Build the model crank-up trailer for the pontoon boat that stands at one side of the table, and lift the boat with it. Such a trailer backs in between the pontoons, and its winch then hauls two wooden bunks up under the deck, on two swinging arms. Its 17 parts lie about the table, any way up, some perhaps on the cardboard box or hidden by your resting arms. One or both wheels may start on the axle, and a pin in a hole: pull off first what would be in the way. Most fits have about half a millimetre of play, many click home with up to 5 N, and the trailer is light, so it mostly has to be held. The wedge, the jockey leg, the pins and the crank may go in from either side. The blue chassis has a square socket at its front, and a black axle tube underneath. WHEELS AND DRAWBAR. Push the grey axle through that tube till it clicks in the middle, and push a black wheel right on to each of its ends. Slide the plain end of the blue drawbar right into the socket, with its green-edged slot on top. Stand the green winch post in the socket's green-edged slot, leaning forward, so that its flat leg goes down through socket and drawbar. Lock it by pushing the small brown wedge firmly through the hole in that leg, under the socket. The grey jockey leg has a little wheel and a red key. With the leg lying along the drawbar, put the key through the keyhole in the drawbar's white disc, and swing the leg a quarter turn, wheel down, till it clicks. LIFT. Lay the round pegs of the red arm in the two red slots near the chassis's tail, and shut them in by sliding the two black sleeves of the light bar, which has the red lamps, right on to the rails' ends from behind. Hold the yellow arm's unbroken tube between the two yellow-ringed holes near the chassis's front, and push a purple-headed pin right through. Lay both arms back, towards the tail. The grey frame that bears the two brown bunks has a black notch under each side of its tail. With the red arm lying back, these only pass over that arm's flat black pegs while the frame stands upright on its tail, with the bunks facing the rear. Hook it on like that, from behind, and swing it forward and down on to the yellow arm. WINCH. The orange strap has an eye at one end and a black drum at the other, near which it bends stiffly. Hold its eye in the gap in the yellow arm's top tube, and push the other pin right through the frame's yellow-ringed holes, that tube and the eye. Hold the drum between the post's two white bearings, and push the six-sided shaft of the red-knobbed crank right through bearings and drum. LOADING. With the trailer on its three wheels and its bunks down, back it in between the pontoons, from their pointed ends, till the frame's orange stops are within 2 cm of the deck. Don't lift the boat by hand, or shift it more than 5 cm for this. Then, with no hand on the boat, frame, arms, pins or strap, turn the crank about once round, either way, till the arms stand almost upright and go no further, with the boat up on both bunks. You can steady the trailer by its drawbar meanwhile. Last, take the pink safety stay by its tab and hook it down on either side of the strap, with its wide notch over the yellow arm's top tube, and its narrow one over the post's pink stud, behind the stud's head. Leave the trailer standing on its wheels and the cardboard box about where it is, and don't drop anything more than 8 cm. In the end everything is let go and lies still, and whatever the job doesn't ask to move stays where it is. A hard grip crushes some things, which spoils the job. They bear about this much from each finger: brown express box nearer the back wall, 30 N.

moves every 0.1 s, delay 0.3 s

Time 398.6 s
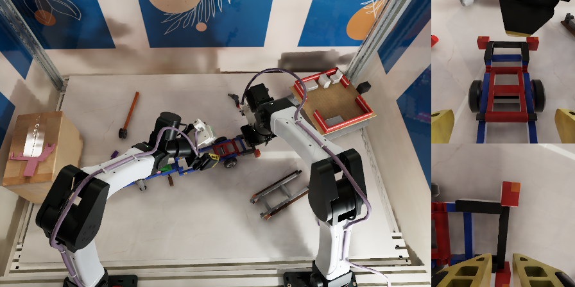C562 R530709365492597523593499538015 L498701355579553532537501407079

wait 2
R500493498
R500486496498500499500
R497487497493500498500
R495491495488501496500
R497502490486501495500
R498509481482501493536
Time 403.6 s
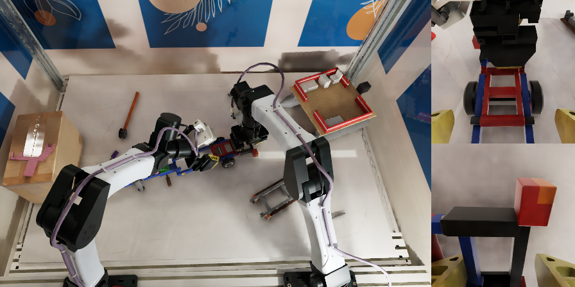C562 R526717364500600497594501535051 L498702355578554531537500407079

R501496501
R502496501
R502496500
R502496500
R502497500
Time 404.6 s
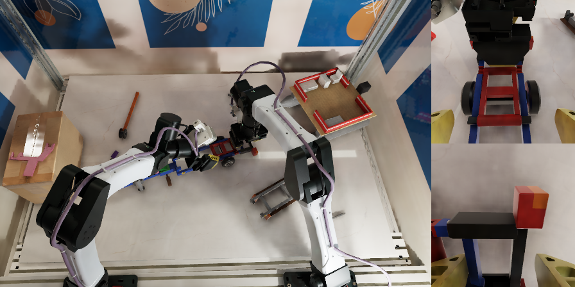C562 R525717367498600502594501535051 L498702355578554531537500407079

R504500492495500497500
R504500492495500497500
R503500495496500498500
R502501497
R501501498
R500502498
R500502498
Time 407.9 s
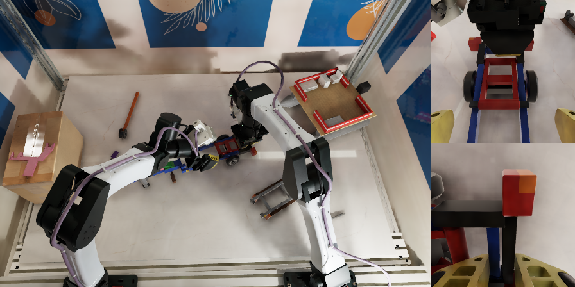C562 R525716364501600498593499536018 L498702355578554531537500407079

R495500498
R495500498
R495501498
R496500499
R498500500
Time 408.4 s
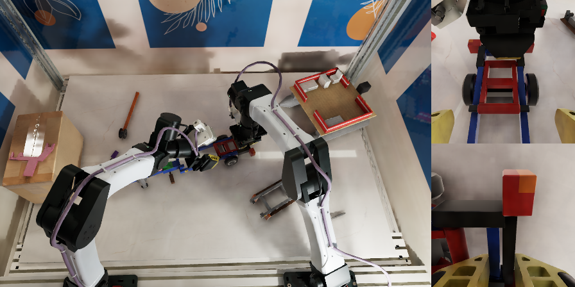C562 R525716364501600498593499536018 L498702355578554531537500407079

hold
hold
hold
R501500501500500500514
R501500501500500500510
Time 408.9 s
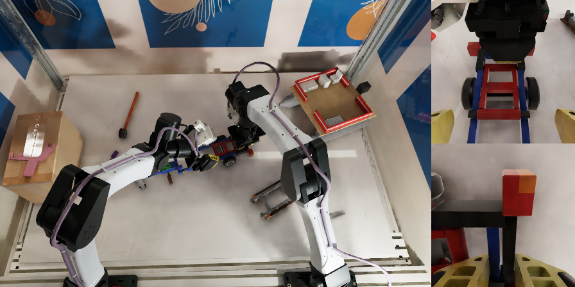C562 R523716363501600498593499536018 L498702355578554531537500407079

R500500501500500500508
hold
hold
hold
hold
R500491501
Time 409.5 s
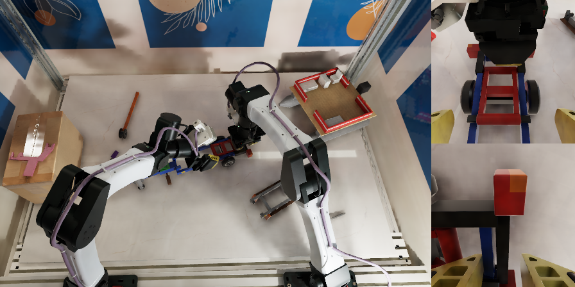C562 R523716363501600498593499536028 L498702355578554531537500407079

R500482501
R501475500
R502472496
R504482492497500499500
R505492490496500498500
R505499490495500498500
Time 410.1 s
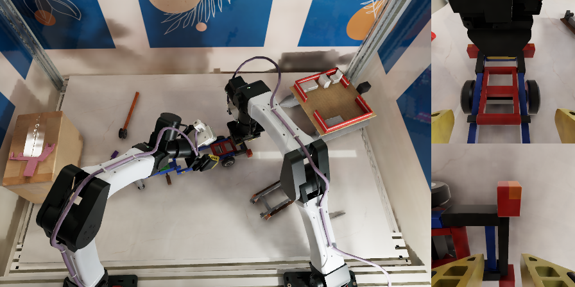C562 R522711366500600501593500536028 L498702355578554531537500407079

R504499492496500498500
R503499494497500499500
R503499495
R502499496
R501499497
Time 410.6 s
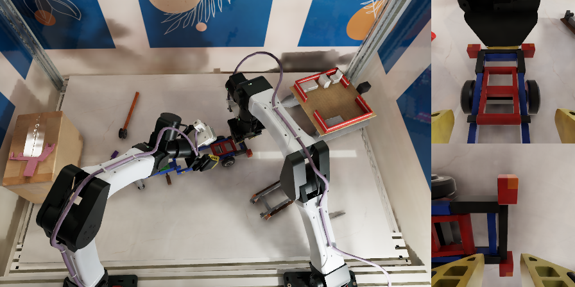C562 R523708365500600500593500536028 L498702355578554531537500407079

R501499498
R501498499
hold
hold
hold
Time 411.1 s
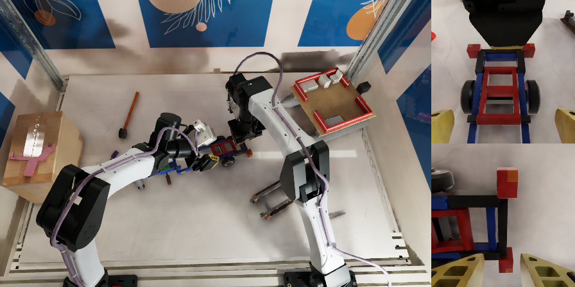C562 R523708364501600498593499536028 L498702355578554531537500407079

hold
L494492497
L487484495
L484471492500496501500
L482457489499493500500
L485455488499493500500
L482457485498488500482
L478464483494484501482
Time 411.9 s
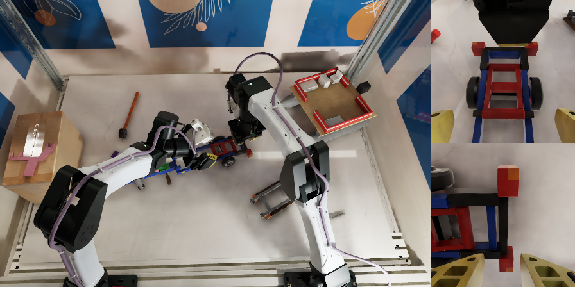C562 R523708364501600498593500536028 L496699355578554533538501408079

L476469481493483502491
L471471479492480501500
L467475477491477501500
L472488479491480502500
L471489479491478502500
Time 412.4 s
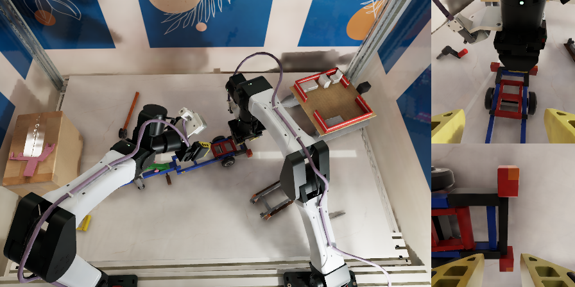C562 R523708364501600498593500536028 L491680353574550545550503414062

L469490477491476502500
L464490474490473501500
L461487474491471500500
R498490500501500499500 L459490475492470500500
R496482499502500499500 L458496475491470501500
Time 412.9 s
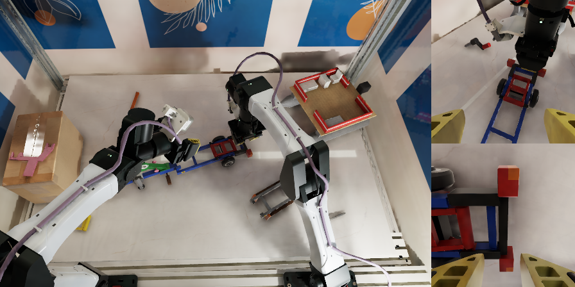C562 R523708364501600498593500536028 L482670349562552559570499428062

R487478495507499496500 L457502475490469501500
R479484488510498493500 L456504475491469501500
R468488481514498490495 L456505475492469501500
R462485483521498490495 L454505475492468501500
R460486492527499490500 L454508475493468502500
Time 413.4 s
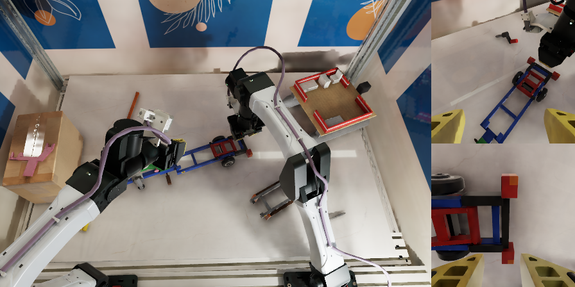C562 R521703364500600502593499536028 L471661342542554573589493454062

R462490498530500491500 L453508475493468502500
R466497503529502491500 L453507475494468502500
R470502504528502492500 L451506474495467501500
R476504507525503494500 L452505474496467501500
R481505508523503495500 L451504473497468501500
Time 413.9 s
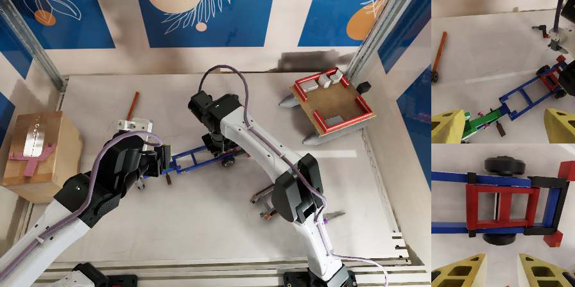C562 R505702352512598518588481543023 L459662335517560578599490486062

R489499512518504498500 L451504473498468501500
R495495513515504499500 L451505473498468502500
R499494512511503500500 L451507472498468502500
R501495510509503499500 L451508472498468503500
R501496508508502499500 L451511471498468503500
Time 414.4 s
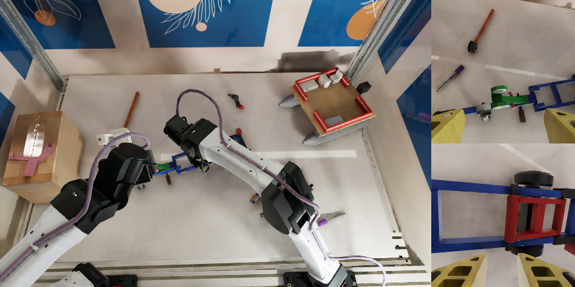C562 R496706350518592536586468539023 L446666329491565575597490521062

R501496507508502499500 L450514471498468504500
R501496506506501499500 L450519470497468505500
R499494504505501500500 L449524469495468506500
R498493502504500501500 L447531468494468507500
R498494501 L448533467493468508500
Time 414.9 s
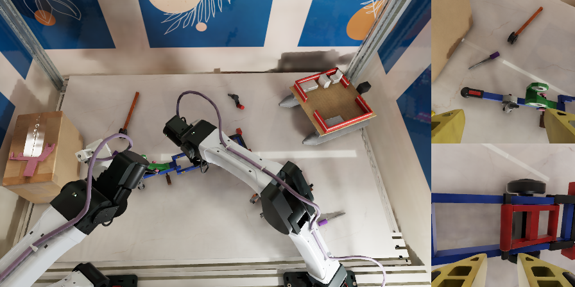C562 R497706352520589540586465536023 L434670322469568566584487552062

R499497499 L450534466494470508500
L452533467494471508500
R500502499 L461524471495478508500
R501502499 L464524473495480508500
R501502499 L465527472495480508500
